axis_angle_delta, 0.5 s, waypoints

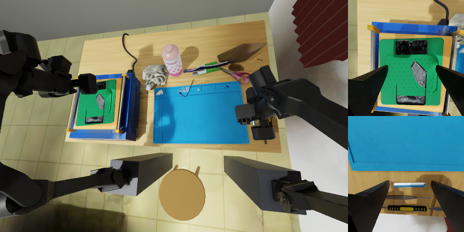R 265 -231 18, -2 -2 -100, 100 7 -2, 74. L 335 394 188, 25 6 -97, 7 -100 -5, 85. Camera 145 -25 601, 21 18 -96, 4 -98 -18

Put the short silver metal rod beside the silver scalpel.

right position: -1.1 -0.9 8.4; rotation: 0.20 -0.94 -0.28 0.7; gripper: 8.6
left position: 0.0 0.0 0.0
